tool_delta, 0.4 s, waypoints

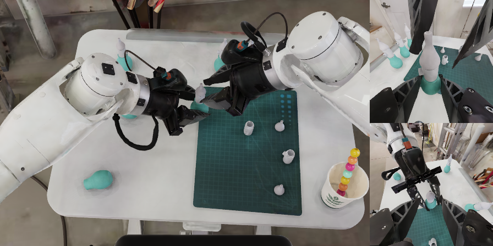R 24 717 473, -69 70 19, 29 2 96, 41. L 13 788 478, 74 64 20, 24 3 -97, 37. Camera 855, -2 87 49, 100 2 0

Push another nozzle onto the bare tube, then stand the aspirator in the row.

R468500478480506518501 L499467510522500481463
